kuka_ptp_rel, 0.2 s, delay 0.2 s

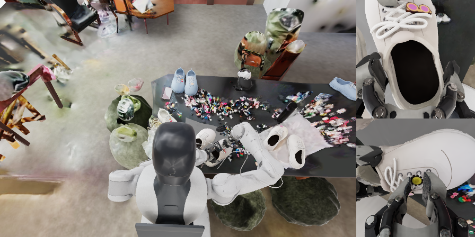R joints -9 -18 2 -89 7 -16 75, 371 -360 94, -8 30 -95, 49 -82 -30, 19. L joints 53 -105 -18 -73 68 8 -49, 305 -295 61, 31 -64 -70, -90 -43 0, 96. Camera -152 -37 1364, 51 2 -86, 3 -100 0

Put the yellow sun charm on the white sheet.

R: PTP_REL {A1 2.84, A2 0.60, A3 1.68, A4 0.44, A5 2.18, A6 -0.30, A7 4.95}
R: GRIP(0.0)
L: GRIP(55.8)
